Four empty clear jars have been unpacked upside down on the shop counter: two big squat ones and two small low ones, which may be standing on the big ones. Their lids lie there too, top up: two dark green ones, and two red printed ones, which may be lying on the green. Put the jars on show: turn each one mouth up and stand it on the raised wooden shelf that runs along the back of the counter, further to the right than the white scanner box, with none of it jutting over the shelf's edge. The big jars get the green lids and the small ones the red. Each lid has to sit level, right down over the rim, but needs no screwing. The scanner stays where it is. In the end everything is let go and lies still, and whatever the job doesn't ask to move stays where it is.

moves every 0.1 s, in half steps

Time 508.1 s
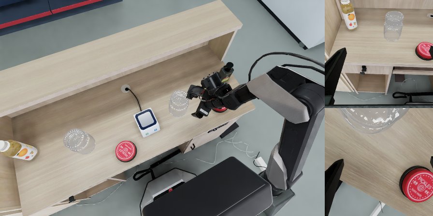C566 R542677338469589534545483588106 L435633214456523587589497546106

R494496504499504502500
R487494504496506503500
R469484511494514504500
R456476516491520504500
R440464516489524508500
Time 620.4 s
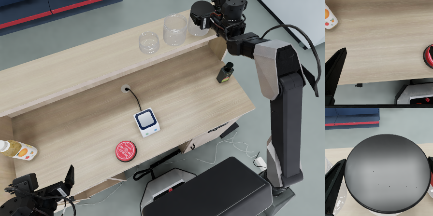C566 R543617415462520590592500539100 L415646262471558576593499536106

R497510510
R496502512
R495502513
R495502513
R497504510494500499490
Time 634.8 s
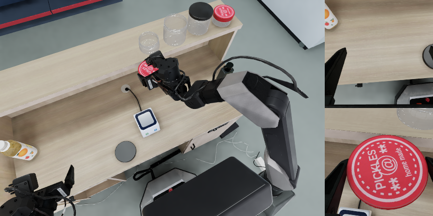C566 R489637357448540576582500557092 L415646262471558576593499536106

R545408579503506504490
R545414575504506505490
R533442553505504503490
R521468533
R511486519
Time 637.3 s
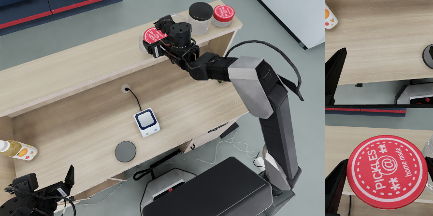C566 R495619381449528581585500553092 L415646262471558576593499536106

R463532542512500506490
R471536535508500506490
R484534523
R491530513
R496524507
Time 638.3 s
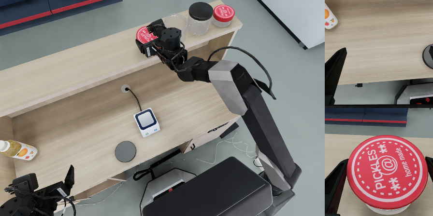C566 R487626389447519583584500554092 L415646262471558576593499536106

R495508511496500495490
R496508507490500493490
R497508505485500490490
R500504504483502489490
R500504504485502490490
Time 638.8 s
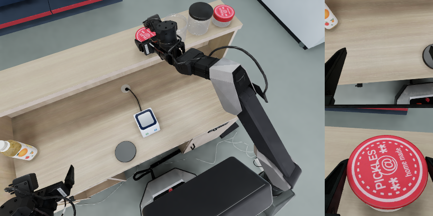C566 R486627390449532580584499554092 L415646262471558576593499536106

R498508504486502493490
R498516504493500496490
R498522504
R502526501
R503530499
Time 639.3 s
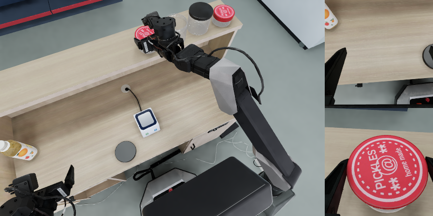C566 R485626391449533580584500554092 L415646262471558576593499536106

R504530500496502495490
R504530500494500495490
R503530499494500495514
R503530499494502495514
R503528499496502495512
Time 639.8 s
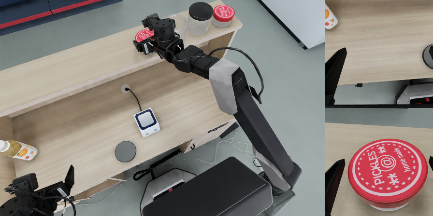C566 R485629391450535579584500554104 L415646262471558576593499536106

R502518501
R502506501
hold
hold
hold
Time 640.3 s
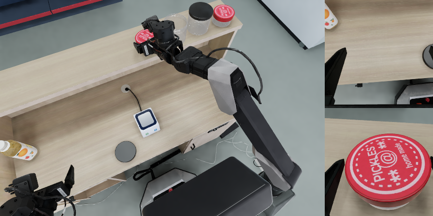C566 R486630391450536579584499554105 L415646262471558576593499536106

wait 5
R500498500500500496500
R499498502501498494500
R495494502502498492500
R495498502503498490500
R496500500503498490500
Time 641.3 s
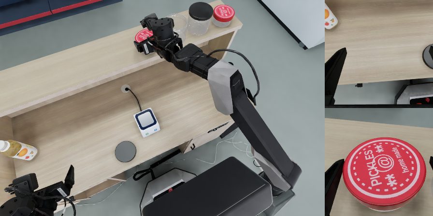C566 R486629392452538579584494554105 L415646262471558576593499536106

R496504498500498491500
hold
R496500498
R496502498501500498460
R496500498501500498460
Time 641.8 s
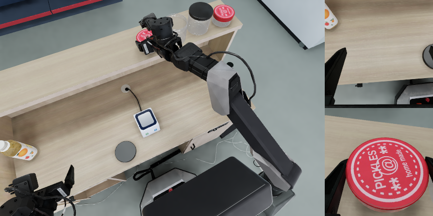C566 R486630392453539579584492554092 L415646262471558576593499536106

R496500498501500498460
R496500498500500500460
R499500497500500500460
hold
hold
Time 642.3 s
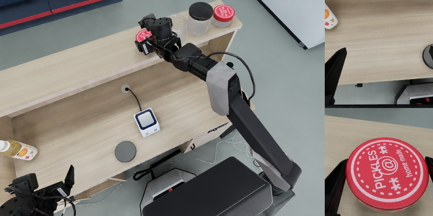C566 R486630392453539579584491554092 L415646262471558576593499536106

R500496500501500503490
R500492500504500506490
R501482498508500511490
R504470497510500516490
R507458495512500520490
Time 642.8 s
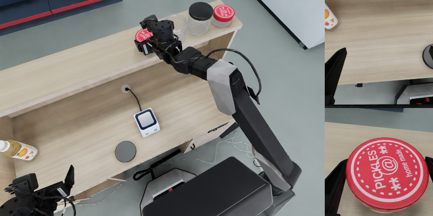C566 R485629392452533581585494553092 L415646262471558576593499536106

R510454494514500521490
R509464496511498517490
R508474497507498513490
R513486493504500506490
R517492489
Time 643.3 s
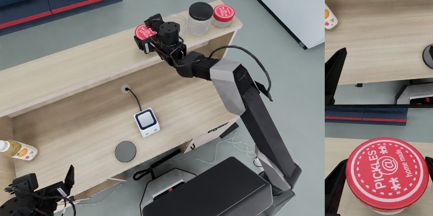C566 R486623390448521582584500554092 L415646262471558576593499536106

R532494476
R544492466
R536488474
R533484479500500500490
R531488480
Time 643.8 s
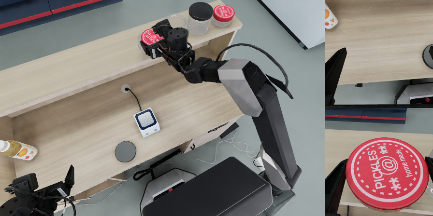C566 R493623384448522582584499554092 L415646262471558576593499536106

R532492478
R527492482
R522492484
R517492489
R516492490
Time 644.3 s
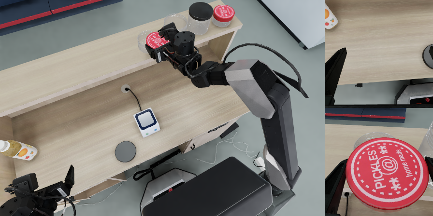C566 R497623380448523582584499554092 L415646262471558576593499536106

R515494492
R516494490
R516494490
R512494495
R510492498
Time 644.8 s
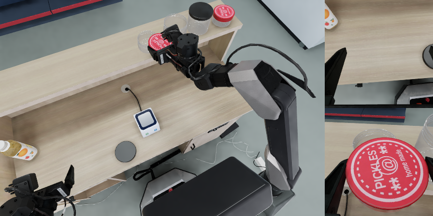C566 R499623378448522582584499554092 L415646262471558576593499536106

R506494501
R504496500
R504496500
R504494500
R504496500
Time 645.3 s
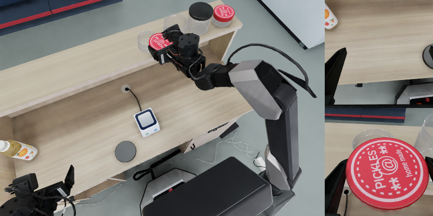C566 R500622378448522582584499554092 L415646262471558576593499536106

R502496501
hold
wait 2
R485500517504500500490
R467502533509500500490
R452510545513502500490
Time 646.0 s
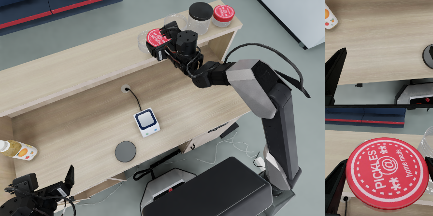C566 R497620382447517583584498554092 L415646262471558576593499536106

R448522550513502500490
R452530541513500502490
R461532532510500503490
R475532519
R486530511
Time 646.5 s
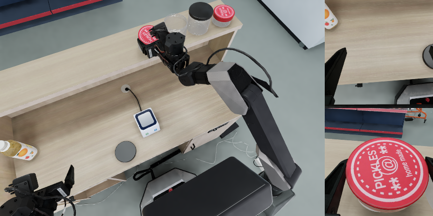C566 R489626390448510585585495553092 L415646262471558576593499536106

R492524507
R493514505
R492508507
R489508508
R488506510
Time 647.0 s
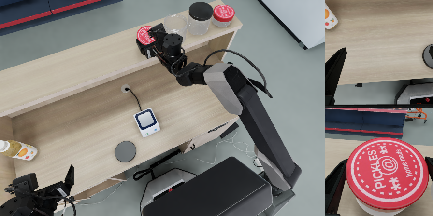C566 R487627391448509585585495553092 L415646262471558576593499536106

R488504510
R490504506495500497490
R493506505489500495490
R496504503487500491490
R496500503485502490490
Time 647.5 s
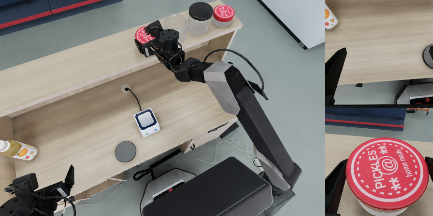C566 R485628392448518583584495554092 L415646262471558576593499536106

R496502503487502491490
R496500503488502492490
R497510501493502496490
R497514501
R500520500
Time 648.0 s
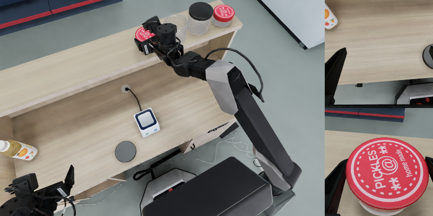C566 R485628393449525583585495553092 L415646262471558576593499536106

R500522500
R498518499
R498510499
R500506500498500499514
R501506498498500499514
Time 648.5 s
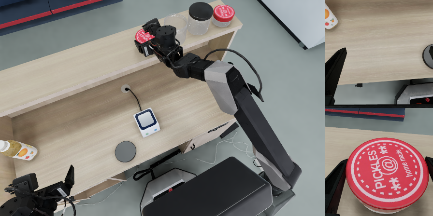C566 R485630393449525582585495553098 L415646262471558576593499536106

R499504497498500499512
R499504497
hold
hold
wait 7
R503498495
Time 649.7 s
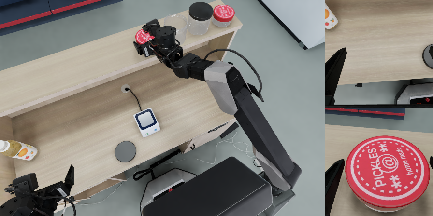C566 R485631393450526582584495553104 L415646262471558576593499536106

R506494488
R518482469
R529468452
R528468433
R522472426
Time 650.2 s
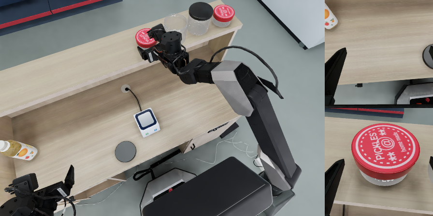C566 R490629383450527582585495553104 L415646262471558576593499536106

R511486447503500504500
R497508453
R485532450501502503500
R479546444
R474548442499500502500
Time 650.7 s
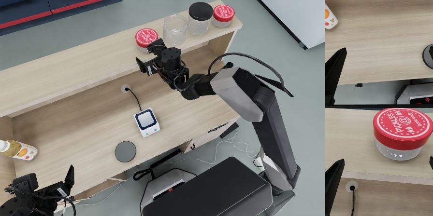C566 R489632373450524583585497552104 L415646262471558576593499536106

R476550445
R474558442499500502500
R480548456
R482546452497500501500
R483544446
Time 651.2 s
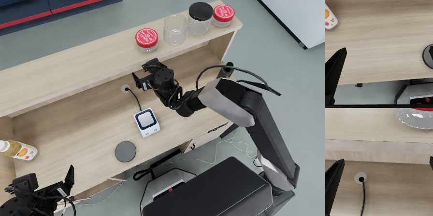C566 R485642362451523584586499550104 L415646262471558576593499536106

R479548435499500502500
R483542451
R483544451496500500500
R481542445
R477546434496500500500
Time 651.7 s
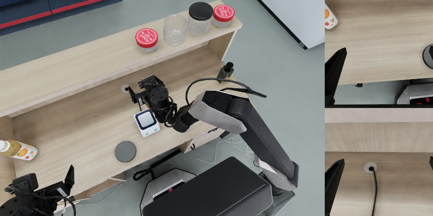C566 R480651348452523585587502549104 L415646262471558576593499536106

R482540448
R484538449
R484536444496500498500
R478542433
R481538445496498498500
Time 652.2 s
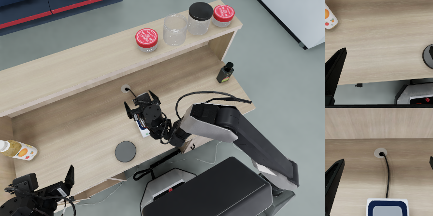C566 R475659335452526584587503549105 L415646262471558576593499536106

R487538446496498498500
R490538441496498498500
R488540431496498498500
R488534444
R487538446496496498500
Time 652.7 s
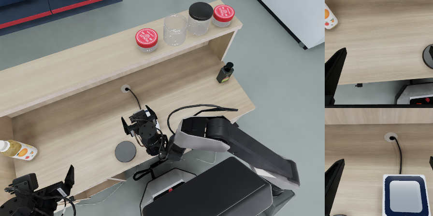C566 R473666322451528583587504550104 L415646262471558576593499536106

R486542443496496498500
R485548436497496496500
R488538449497496496500
R486538452497494496500
R484542449497492496500
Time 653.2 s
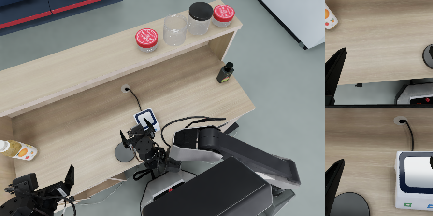C566 R470675311449531580585503553105 L415646262471558576593499536106

R482548443497492496500
R486542452499492497500
R488542453499492497500
R488546449497492496500
R487550442498490495500
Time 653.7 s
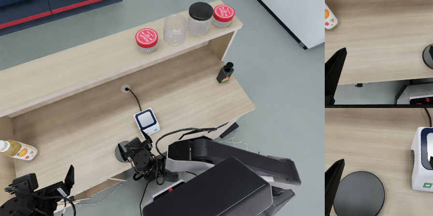C566 R467684301445534577582503557105 L415646262471558576593499536106

R492540451500492496500
R494538459499494497500
R496532464499494497500
R497528467
R497526467499496497500
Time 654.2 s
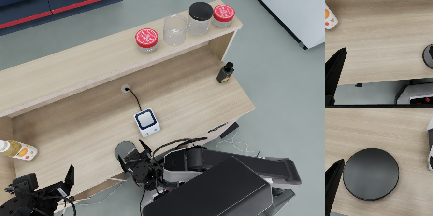C566 R465693290442536573578500562105 L415646262471558576593499536106

R498520474
R498514481500496500500
R498512486
R498512486
R499512484501498498500
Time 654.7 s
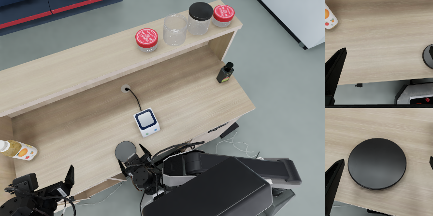C566 R465696286441537572577500564105 L415646262471558576593499536106

R498510483
R498510486500498500500
R498506490
R500504496
hold
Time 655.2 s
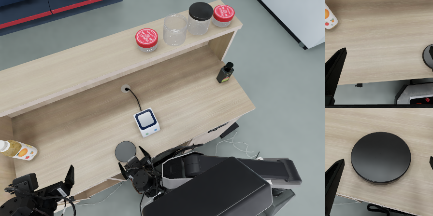C566 R465698284440537571576500565105 L415646262471558576593499536106

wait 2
R493508501
R489518503
R483536511
R477550518
R476546530
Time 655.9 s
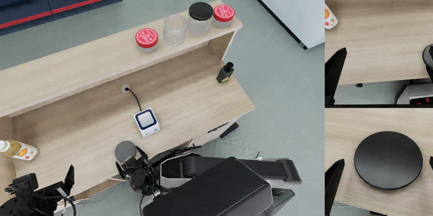C566 R460703286439536571576501565105 L415646262471558576593499536106

R475536535
R481520528
R487512520
R494506508
R498504504
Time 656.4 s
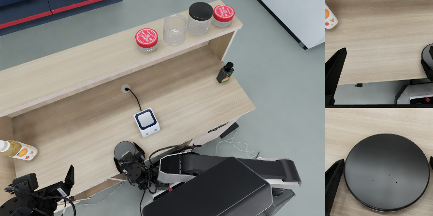C566 R457707290440537571577501564105 L415646262471558576593499536106

R499502502499498497460
R500502500499498497460
R501502503500500500460
R501502503500500500460
R501502503500500500460
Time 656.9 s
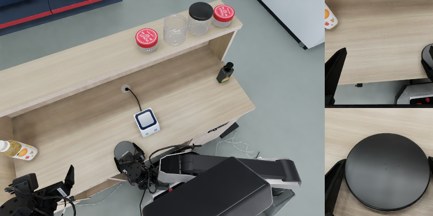C566 R457707290440537571576501565100 L415646262471558576593499536106

hold
hold
R502488501
R500476500
R499450515
R496426529
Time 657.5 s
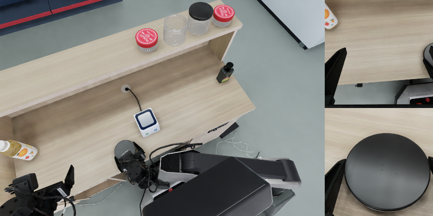C566 R458705291440538570576499565100 L415646262471558576593499536106

R499408558
R504402581
R512404599
R519406604
R527406601503500504490
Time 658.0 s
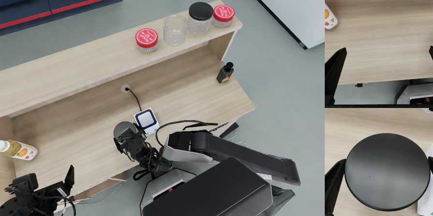C566 R460685311439538570575500566100 L415646262471558576593499536106

R533404598
R544406594
R548404590504502506490
R556402587504502505490
R562404581
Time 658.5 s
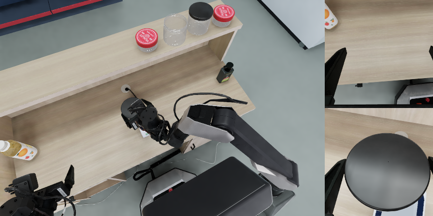C566 R469668330438536570575500567100 L415646262471558576593499536106

R569404576504502505490
R574402570506500505490
R583406563506500505490
R587404558505502503490
R593404548507502504490
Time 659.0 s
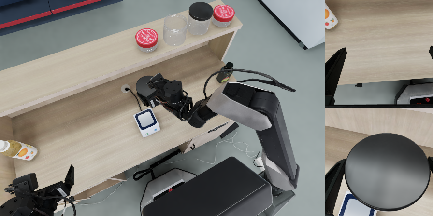C566 R489647346437534570574498567100 L415646262471558576593499536106

R596404540509502505490
R591412542507504504490
R584416547505506503490
R565422567502510501490
R550426582499516502490
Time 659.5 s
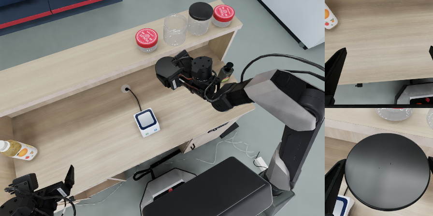C566 R508631358440533573577496564100 L415646262471558576593499536106

R540420597498520504490
R540424602496522500490
R546422598497522501490
R550426591496522503490
R538456562497514501490
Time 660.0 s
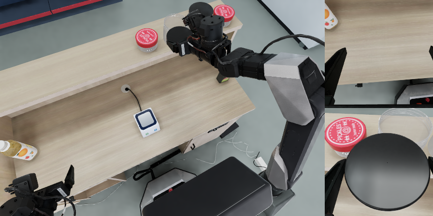C566 R519614380453536581586499550100 L415646262471558576593499536106

R523476539499508502490
R514494521
R508498515498504499490
R511494514
R507492513
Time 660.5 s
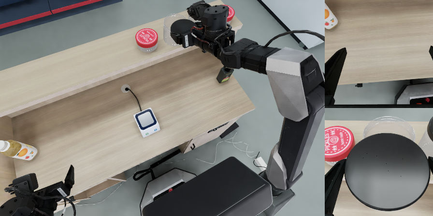C566 R522613385456537582588499548100 L415646262471558576593499536106

R508498511
R505504512
R503504508
R500502504
R497496501
